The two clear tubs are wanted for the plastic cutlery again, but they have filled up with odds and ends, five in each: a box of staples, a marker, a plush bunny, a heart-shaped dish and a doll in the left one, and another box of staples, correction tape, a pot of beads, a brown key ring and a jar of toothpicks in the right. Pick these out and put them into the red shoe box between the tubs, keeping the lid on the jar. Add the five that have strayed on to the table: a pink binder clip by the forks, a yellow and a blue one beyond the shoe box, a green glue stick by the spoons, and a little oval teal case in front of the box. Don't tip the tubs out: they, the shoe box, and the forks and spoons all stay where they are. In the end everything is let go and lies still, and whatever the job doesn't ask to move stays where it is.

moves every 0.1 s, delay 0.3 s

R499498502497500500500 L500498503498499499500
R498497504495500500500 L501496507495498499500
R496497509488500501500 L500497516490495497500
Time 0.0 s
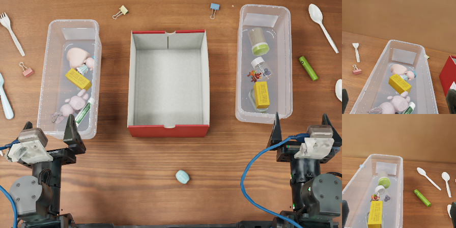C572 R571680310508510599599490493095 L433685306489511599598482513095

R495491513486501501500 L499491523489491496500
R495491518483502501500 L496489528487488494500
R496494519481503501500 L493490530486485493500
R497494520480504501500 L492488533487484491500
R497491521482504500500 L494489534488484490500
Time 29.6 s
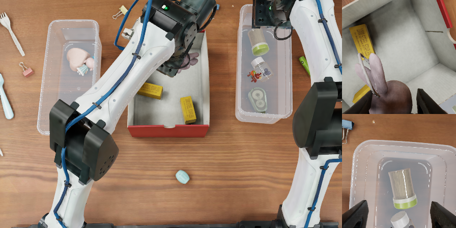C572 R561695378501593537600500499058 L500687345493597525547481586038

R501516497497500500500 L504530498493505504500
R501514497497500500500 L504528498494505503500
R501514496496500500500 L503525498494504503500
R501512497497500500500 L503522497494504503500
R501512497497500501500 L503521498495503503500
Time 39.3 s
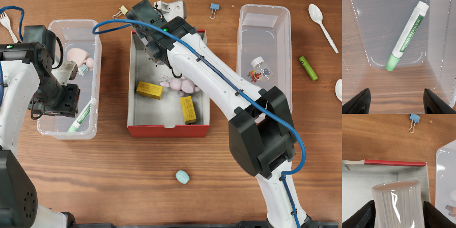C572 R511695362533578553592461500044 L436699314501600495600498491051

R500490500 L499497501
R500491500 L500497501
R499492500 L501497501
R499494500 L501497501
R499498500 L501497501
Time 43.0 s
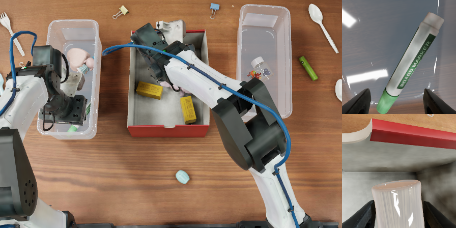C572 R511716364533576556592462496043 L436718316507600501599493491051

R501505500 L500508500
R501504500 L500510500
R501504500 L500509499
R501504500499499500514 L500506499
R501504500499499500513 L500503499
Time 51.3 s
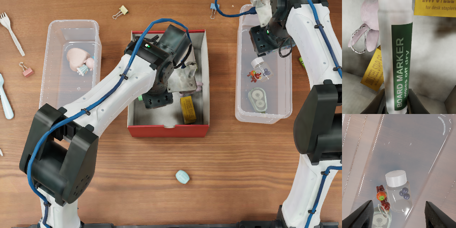C572 R561703362504599516595491531048 L487708332496599515525515404018

R500506500 L496499504
L496499503
L496499503
L496508503
L498518502
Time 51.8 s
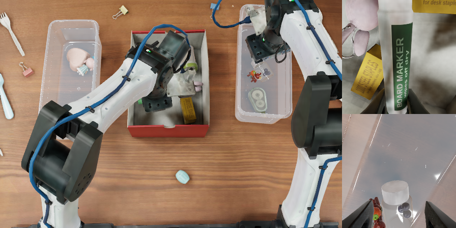C572 R561712362504599514593491536048 L487712331495599514524515404018

R500515500 L498517499
R500530500 L498511496
R501527497 L499502499
R501523495497500500500 L500499501500499500514
R501515498 L500499501500499500513
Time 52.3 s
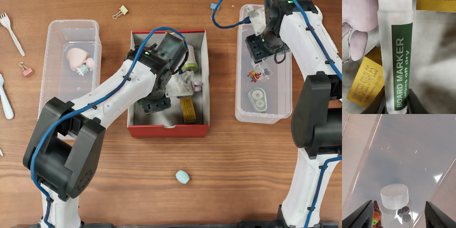C572 R561714363503599516593491536048 L486716332495599514526515404018

R500509500 L500499501500499500511
R500506498
R500506497498500500460 L502493504502499499500
R500506497498500500460 L504486507504499498500
R500505497498500500468 L506471510505499496500
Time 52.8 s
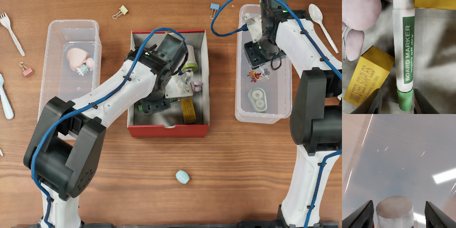C572 R561721363503599516593491536048 L486717332495599514526514404029

R500506497498500500468 L508457513507499495500
R500505497498500500468 L509451515509499494500
R500504498 L506444513509501492500
R500503499499500500490 L503438509509502491500
R500502500 L501435508509503489500
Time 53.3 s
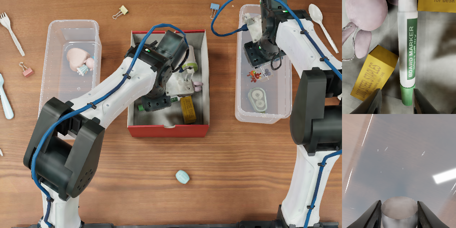C572 R561721363503599516593491536032 L486714333495599514526514404029

R500488506503500500490 L494434512509505487540
R499475514507500500490 L485435515509506485540
R499461513507500500490 L482449517508507487520
R499446512507500500490 L485462515507507489500
R499435513509500500490 L489473511505508491500
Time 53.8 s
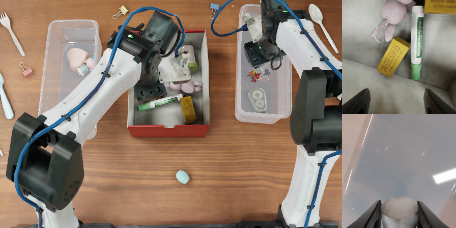C572 R561722363503599516593491536032 L485698335502598518526516405051

R498428514511500501490 L492480509504507492500
R498422513511501501490 L493482509504507493500
R498418512512502501490 L494485509504506494500
R492419509513503502490 L494485511504505494500
R487421504512503502490 L493486512504505494500
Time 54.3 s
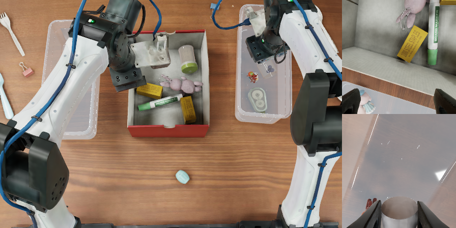C572 R561713362504599512593492536032 L475690341514597520525516404071

R484426501511504503490 L493488512504504495500
R474437494510504503490 L491490512504505495500
R467448486508505503490 L488492514503505494500
R464455480506505503490 L487492516504505494500
R462461479507506503490 L486492516504505493500
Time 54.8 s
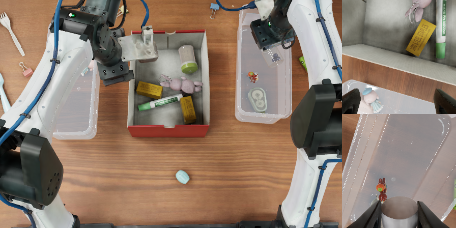C572 R559695361503599512594493534032 L470689344520596521523516404071

R461466478507506503490 L487492516504506493500
R462471476506507503490 L487491517504506493500
R462474478506507503490 L487491516504506493500
R462476478506507503490 L487492514503506493500
R462476480506507504490 L488491514504506493500
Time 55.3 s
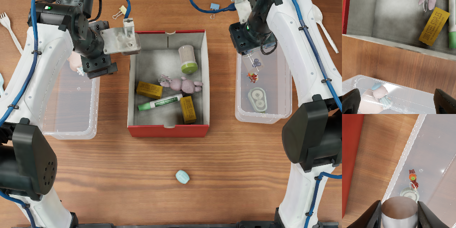C572 R544688353501599512595495532032 L461689349526594522522516404071

R461476481507507504490 L487493515504506493500
R461477482507508504490 L487493514503506493500
R462477482507508504490 L487494514503506493500
R462478484507508504490 L487497513503506493500
R462478486507508504490 L488500512503506492500
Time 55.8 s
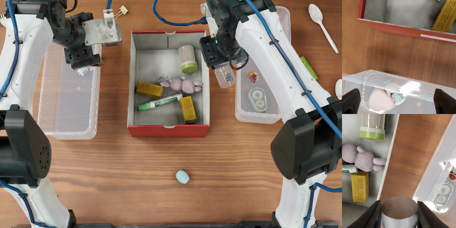C572 R528689344500600509596497529032 L453689354533592522520516403071

R462478488507508504490 L488502511503506492500
R464483485506507503490 L491506509502506492500
R466488484505507502490 L494508508502506492500
R470491485504507501490 L497508507502506492500
R479492491503507501490 L500504505502505493500
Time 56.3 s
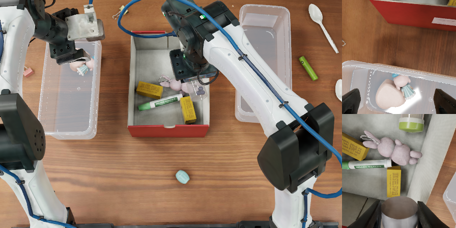C572 R512689336498600509597499524032 L445692358540589521517515403071

R485498496504507501490 L502500505503504494500
R489500499504506501490 L503497504503503495500
R490502498504505501490 L504497504503503496500
R492503496503504500490 L503499503502502497500
R493502497503503500490 L503500503502502497500
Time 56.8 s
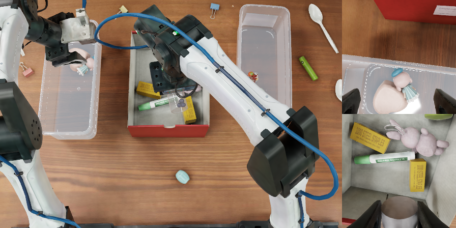C572 R502691330498600508598500520032 L442698359546587518514513402071

R494501498504503500490 L502500503502501497500
R494500499504503500490 L502501502502501497500
R495499498503503500490 L502502501501501497500
R494498499504502501490 L503504499500501497500
R495498499504502500490 L503504499500502497500
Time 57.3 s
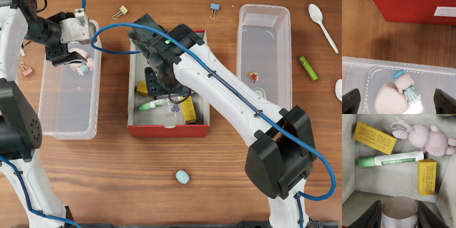C572 R499695328498600508599501517032 L443698360548586518513514402071

R496495499503501500490 L503504498499501497500
R497492501504501500490 L503503499499501497500
R498492502504501500490 L503502499
R498492502504501500490 L504502499
R498492502504501500490 L503501499
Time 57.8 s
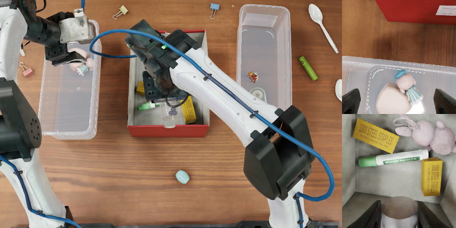C572 R498697327498600508599501516032 L442698361549585519513515402071

R498492502503501501490 L503500499
R499492502503501501490 L502500499
R499492502
R499493501
R499493501
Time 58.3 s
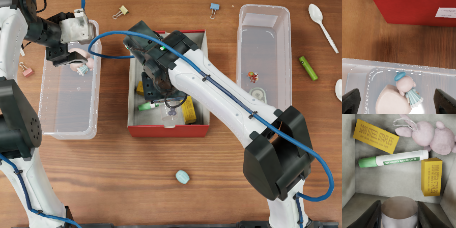C572 R498697327499600509599500515032 L443699361550584519513514402071

R499493501
R499493500
R499493500
R500494501
R500497501
hold
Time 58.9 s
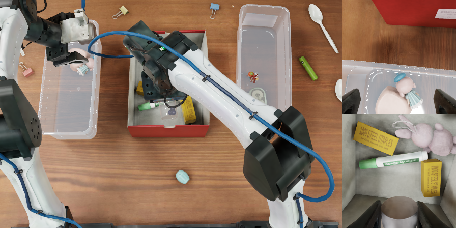C572 R498697327499599510599499514032 L443699361551584519513514402071

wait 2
R500515500 L499514501503499499500
R500529499 L498528502505497498500
R503543494 L498536498504496498500
R506550490496500497490 L500531497503496498500
R505536490496500497490 L501514498502497498500
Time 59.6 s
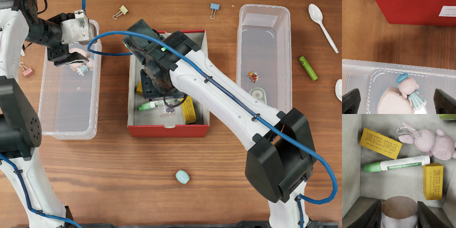C572 R496697329496599514599502514032 L443703362551583521513517402071

R505538489496500496490 L502501498501498498500
R503544490497500497490 L501494500
R505540489496500496490 L501493501
R508531489494500495490 L501493501
R507522492495500496490 L501493501
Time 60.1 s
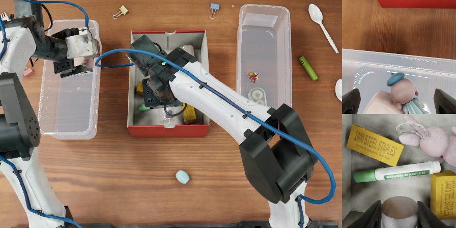C572 R496709328494599516599504515032 L442714361552582524515519403071

R506521493495500496490 L500493500
R506521493495500496490 L500507501
R506521493495500496490 L500522501
R505518494496500496490 L500519499
R503521496497501498490 L500520496
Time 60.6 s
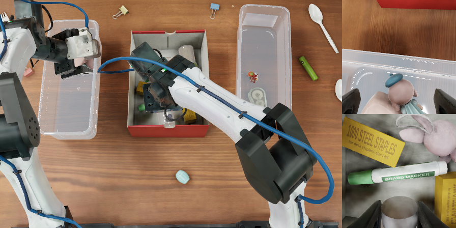C572 R496712327494599516599504515032 L443715361552582524516519403071

R501523499 L500521498
R501518499 L500520497
R502510498 L500518496496500500500
R501503499499500499514 L500515496496500500500
R502504499499500499513 L500513497497500500500
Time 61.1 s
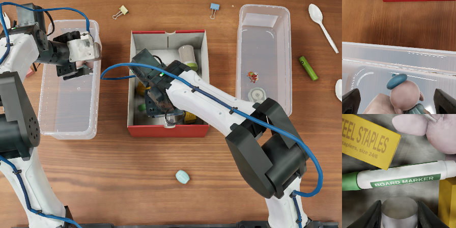C572 R497720326497599512599501514032 L442719362552581529516524404071

R501503499499500500511 L500513497497500500500
L500513497497500500500
L500511497497500500500
L500507498
L500503499
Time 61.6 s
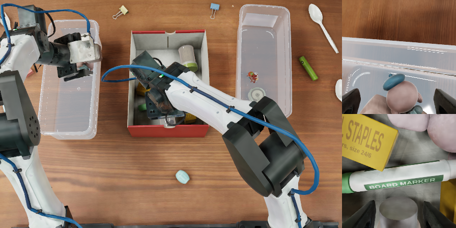C572 R498722326498599511599500514044 L442721362552581528516522404071

hold
R497493503502500502500 L500502500500500500460
R495486506503500503500 L500503500500500500460
R493472507504500504500 L500503500500500500460
R491458510506500505500 L500503499499500500462
